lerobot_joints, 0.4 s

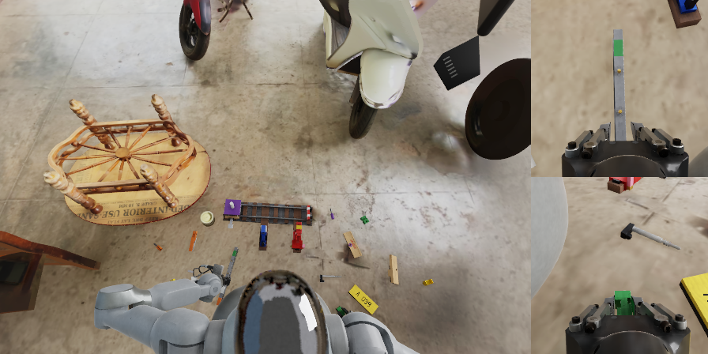R joints -94 36 -14 71 30 33 3, 103 -336 17, 60 38 -70, 54 -84 0, 21. L joints 35 -30 61 -103 -86 15 -38, 248 235 69, 25 -7 -97, -26 -97 1, 28. Camera 46 17 1541, 47 1 -88, 0 -100 -1
{"right_j1.pos": -93.9, "right_j2.pos": 36.5, "right_j3.pos": -13.7, "right_j4.pos": 71.1, "right_j5.pos": 30.5, "right_j6.pos": 33.0, "right_j7.pos": 2.8, "right_grip.pos": 22, "left_j1.pos": 34.5, "left_j2.pos": -30.4, "left_j3.pos": 61.1, "left_j4.pos": -103.4, "left_j5.pos": -86.2, "left_j6.pos": 14.9, "left_j7.pos": -38.1, "left_grip.pos": 29}

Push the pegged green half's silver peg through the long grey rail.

{"right_j1.pos": -98.2, "right_j2.pos": 29.1, "right_j3.pos": -12.7, "right_j4.pos": 81.6, "right_j5.pos": 30.7, "right_j6.pos": 30.4, "right_j7.pos": 6.2, "right_grip.pos": 0, "left_j1.pos": 33.9, "left_j2.pos": -29.8, "left_j3.pos": 62.6, "left_j4.pos": -106.0, "left_j5.pos": -78.2, "left_j6.pos": 14.1, "left_j7.pos": -39.0, "left_grip.pos": 43}
